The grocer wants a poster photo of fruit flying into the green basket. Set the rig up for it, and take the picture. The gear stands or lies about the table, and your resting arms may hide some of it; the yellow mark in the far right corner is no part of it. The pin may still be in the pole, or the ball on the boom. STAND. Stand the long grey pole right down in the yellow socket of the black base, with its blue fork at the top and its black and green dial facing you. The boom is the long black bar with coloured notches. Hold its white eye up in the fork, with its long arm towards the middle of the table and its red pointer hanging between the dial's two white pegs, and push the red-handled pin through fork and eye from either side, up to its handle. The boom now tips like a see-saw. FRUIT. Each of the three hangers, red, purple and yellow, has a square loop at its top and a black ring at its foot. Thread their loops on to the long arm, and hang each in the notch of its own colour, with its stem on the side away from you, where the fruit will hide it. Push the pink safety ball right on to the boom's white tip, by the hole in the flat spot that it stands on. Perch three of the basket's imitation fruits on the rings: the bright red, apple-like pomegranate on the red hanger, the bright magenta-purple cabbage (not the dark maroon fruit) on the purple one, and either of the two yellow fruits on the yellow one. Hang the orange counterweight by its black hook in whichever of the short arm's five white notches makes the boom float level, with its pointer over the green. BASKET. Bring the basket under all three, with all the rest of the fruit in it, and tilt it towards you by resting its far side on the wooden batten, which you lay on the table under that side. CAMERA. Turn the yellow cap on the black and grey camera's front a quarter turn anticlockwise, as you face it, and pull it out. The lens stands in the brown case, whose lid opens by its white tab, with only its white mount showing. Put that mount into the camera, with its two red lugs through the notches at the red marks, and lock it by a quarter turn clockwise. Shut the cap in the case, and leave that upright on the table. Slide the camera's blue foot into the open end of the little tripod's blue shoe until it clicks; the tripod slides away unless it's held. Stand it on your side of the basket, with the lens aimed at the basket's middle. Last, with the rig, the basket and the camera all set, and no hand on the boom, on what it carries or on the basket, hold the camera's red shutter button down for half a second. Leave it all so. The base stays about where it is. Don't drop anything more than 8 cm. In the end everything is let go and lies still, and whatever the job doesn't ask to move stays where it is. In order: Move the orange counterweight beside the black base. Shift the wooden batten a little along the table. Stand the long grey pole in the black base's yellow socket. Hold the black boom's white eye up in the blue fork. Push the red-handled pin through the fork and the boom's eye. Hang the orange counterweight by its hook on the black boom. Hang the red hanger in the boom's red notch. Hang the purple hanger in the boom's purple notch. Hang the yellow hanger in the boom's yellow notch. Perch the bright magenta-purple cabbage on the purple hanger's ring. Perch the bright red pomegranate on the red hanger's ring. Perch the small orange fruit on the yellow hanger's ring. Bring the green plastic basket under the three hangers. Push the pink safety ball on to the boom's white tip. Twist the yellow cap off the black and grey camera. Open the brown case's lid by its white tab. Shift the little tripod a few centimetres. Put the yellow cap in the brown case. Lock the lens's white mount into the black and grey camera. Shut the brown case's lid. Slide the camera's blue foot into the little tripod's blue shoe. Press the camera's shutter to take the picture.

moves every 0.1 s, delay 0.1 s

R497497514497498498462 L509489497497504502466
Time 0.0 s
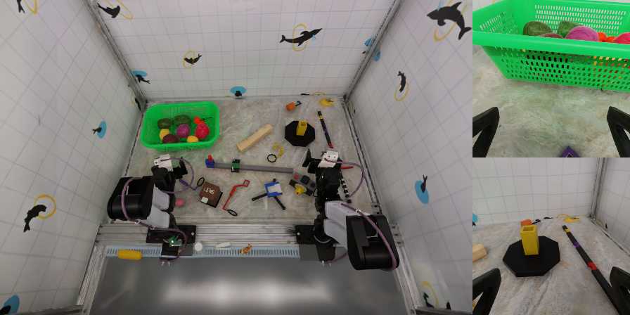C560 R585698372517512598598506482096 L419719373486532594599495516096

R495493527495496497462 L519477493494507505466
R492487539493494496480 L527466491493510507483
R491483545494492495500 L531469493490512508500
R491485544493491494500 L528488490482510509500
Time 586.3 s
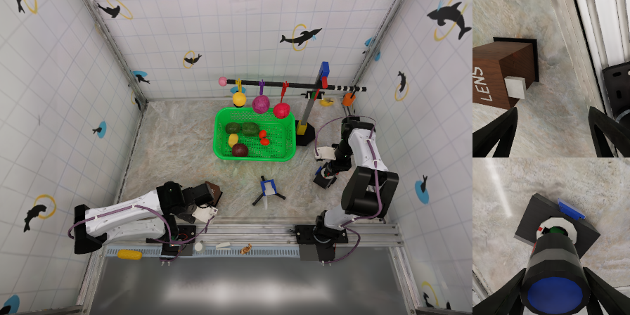C560 R595706358502600502519498598045 L455707317505597524462524411062

R499504504 L512490503502501494500
R499504504 L508496502501501496500
R499503503 L505499501
R500503502 L504500500
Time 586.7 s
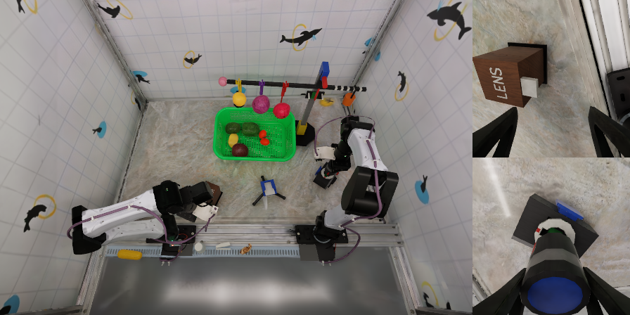C560 R595706359503600503519497598045 L457704318509596526463527411062

R500502501 L504500500
L503500500
hold
hold
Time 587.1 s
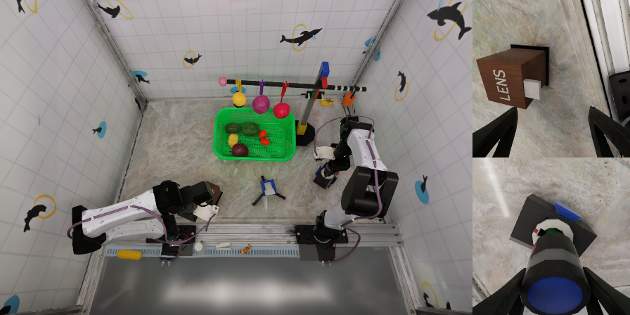C560 R595707359503600503519496598045 L458703318511596526463528411062

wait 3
R501504500
R501506500499500502490
R501507500
R501505501
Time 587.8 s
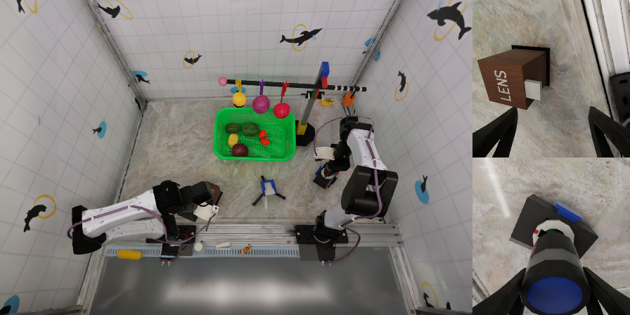C560 R595708359503600502519497598045 L458703318511596526463528411062

R501503501
R501503501
R501504500
R501506500
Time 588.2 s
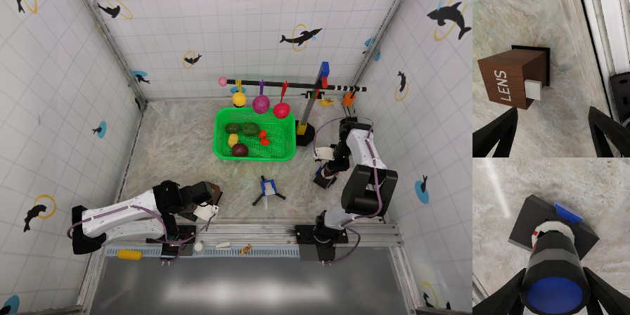C560 R595709359503600502519497598045 L458703318511596526463528411062

R501507500
R502508501
R502508501
R502509501
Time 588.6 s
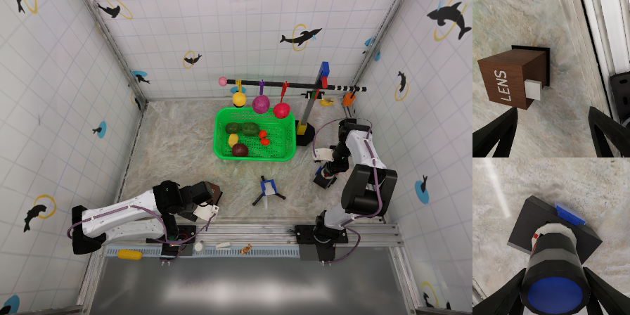C560 R595710359503600502519497598045 L458703318511596526463528412062

R501509501
R502509501
R502507501
R502506501
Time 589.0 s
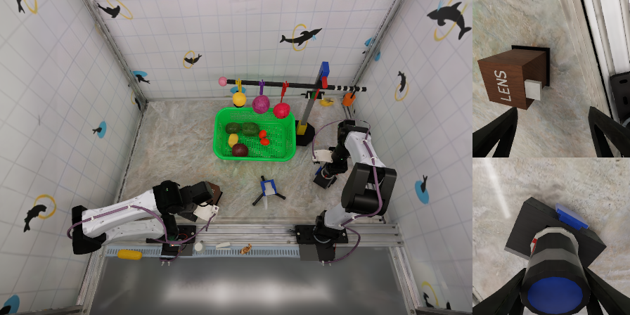C560 R595713359503600502519498598045 L458703318511596526463528412062

R502505501
R502505501
R502505501
R502505501
R501505501
R500505500
R500505500
R500505500
R500505500
R500505500
R500505500
R500505500
R500505500
R501505500500507501490
R501504500500516502490
R501504500500523502490
R502504500500528502490
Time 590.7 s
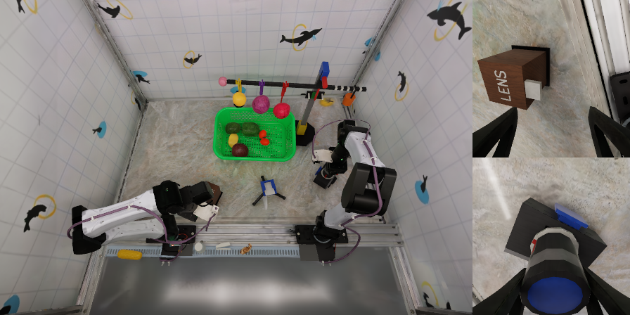C560 R595713359503600502524498597045 L458703318511596526463528412062

R502504500500530502490
R502504499500532501490
R502504499500533501490
R502504499499533501490
